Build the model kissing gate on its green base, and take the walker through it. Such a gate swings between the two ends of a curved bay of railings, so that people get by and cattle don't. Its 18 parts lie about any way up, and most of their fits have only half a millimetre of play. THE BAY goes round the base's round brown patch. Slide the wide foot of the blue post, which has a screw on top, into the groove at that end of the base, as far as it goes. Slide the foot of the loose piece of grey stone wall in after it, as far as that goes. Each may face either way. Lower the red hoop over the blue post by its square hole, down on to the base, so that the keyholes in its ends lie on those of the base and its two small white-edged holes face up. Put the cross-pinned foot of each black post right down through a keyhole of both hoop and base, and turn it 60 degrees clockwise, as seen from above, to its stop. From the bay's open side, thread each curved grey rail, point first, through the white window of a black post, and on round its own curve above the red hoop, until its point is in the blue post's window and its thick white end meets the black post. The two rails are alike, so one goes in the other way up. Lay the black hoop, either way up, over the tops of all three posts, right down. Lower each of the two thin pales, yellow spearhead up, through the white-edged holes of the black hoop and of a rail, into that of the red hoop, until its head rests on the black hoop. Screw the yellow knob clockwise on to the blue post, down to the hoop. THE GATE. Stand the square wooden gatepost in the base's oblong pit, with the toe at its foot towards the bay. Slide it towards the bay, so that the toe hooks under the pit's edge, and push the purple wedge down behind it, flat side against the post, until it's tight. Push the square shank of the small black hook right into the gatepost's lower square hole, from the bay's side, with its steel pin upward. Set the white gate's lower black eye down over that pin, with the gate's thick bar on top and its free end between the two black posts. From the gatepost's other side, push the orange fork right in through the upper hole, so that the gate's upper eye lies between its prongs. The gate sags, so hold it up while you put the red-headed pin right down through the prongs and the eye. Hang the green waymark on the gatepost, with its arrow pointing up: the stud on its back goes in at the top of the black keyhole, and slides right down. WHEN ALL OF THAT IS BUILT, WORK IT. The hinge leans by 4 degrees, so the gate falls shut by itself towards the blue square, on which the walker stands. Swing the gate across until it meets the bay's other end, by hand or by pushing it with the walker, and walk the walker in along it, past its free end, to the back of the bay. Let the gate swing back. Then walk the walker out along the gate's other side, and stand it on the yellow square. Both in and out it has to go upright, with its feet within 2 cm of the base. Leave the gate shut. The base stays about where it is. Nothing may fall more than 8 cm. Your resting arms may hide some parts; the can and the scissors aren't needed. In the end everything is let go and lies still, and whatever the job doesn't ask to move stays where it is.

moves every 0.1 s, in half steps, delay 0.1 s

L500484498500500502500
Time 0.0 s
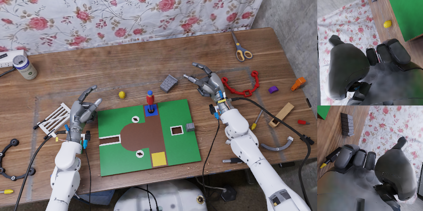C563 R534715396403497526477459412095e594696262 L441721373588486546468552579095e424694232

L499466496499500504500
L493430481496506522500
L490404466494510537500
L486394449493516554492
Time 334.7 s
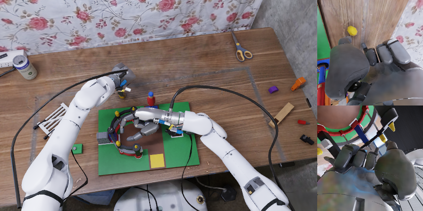C563 R470717332433550445564503423027e578696272 L461742395467594510526499597039e430664279

L490528498496482485500
L490534500497492493500
L486536500
L484534499
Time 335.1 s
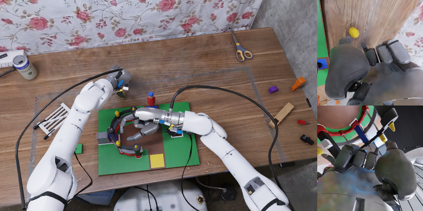C563 R470717332433550445564503423027e578696272 L460746395474597505516499599039e432666279

L486530500
L488528498
L488522498
L488518498
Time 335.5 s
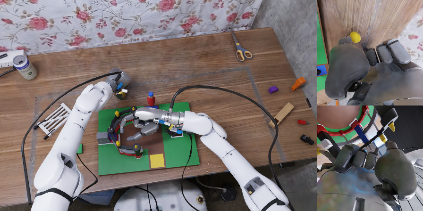C563 R470717332433550445564503423027e578696272 L458752395474597505516500599039e436665281

L492512499
L496506497
L496502497
L496502497
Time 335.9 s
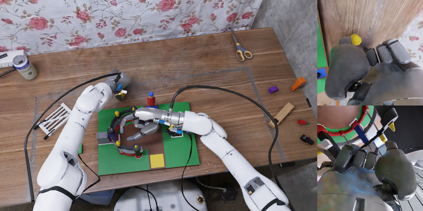C563 R470717332433550445564503423027e578696272 L458753396474597504516500599039e438664282

L494502497
L494504497
L498504498
hold
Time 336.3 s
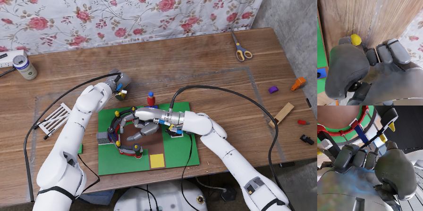C563 R470717332433550445564503423027e578696272 L457753395474596504516500599039e438664282

hold
hold
L498500498
L498502498
L498500500500500500460
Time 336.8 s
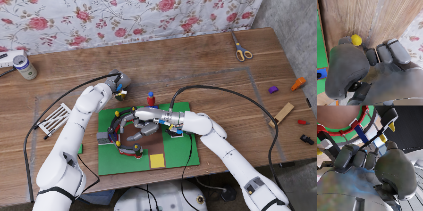C563 R470717332433550445564503423027e578696272 L457754395474596504516500599039e437665282

L500498500500500500460
L500498500502500500478
L500498502502500498478
L500500500500500498478
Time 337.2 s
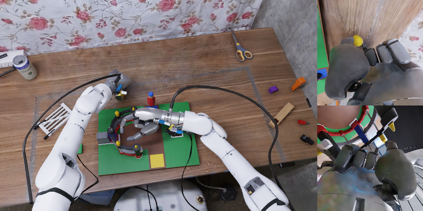C563 R470717332433550445564503423027e578696272 L457754395474596505516500599026e437665281

hold
hold
hold
hold
